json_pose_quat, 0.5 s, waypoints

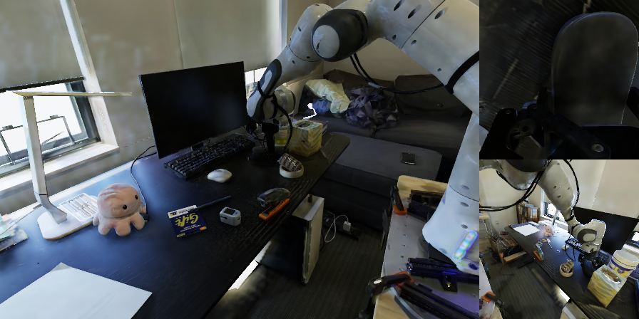R 636 -331 14, 5 -9 -99, 51 -85 10, 88. Camera 162 615 506, 51 -74 -44, -84 -54 -5
{"arm": {"position": [0.636, -0.331, 0.014], "rotation": [0.049, 0.963, 0.265, 0.014], "gripper": 0.088}}

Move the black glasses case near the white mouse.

{"arm": {"position": [0.634, -0.330, 0.015], "rotation": [0.049, 0.963, 0.264, 0.014], "gripper": 0.034}}
